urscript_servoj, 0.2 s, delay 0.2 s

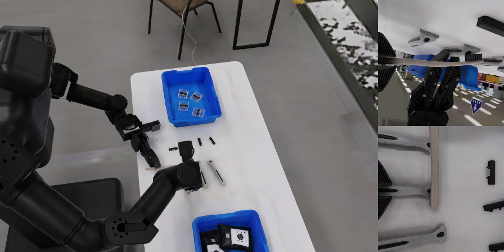R joints -55 -32 78 -83 -10 37 51, 453 -62 18, -1 38 -93, 100 2 0, 14. L joints 4 21 -15 -78 96 52 -21, 342 7 51, 44 -89 -9, 24 2 97, 10. Camera 377 -625 1163, 9 59 -81, 99 -16 0
servoj([-0.9556, -0.5548, 1.3639, -1.4537, -0.1827, 0.6440, 0.8844]) # right
rq_move(221) # right
servoj([0.0735, 0.3590, -0.2551, -1.3537, 1.6744, 0.9140, -0.3734]) # left
rq_move(230) # left

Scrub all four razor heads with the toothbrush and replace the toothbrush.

rq_move(255) # right
servoj([0.0356, 0.3513, -0.2670, -1.3089, 1.6655, 0.9218, -0.3861]) # left
rq_move(255) # left
